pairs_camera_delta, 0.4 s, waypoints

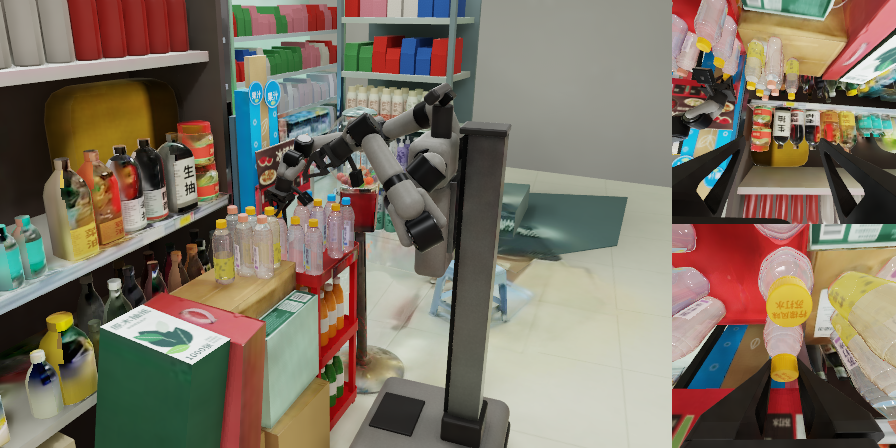R -195 -38 1980, -24 87 43, -45 30 -84, 29. L -61 -147 1607, -71 49 50, -37 34 -87, 89. Camera 846, 0 -94 -34

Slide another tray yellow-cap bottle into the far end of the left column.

R: position x=+3 y=+14 z=+7 rotation rx=+0.1 ry=+0.7 rz=-0.6 grip=+23 | L: position x=+0 y=+0 z=+0 rotation rx=+0.0 ry=+0.1 rz=+0.0
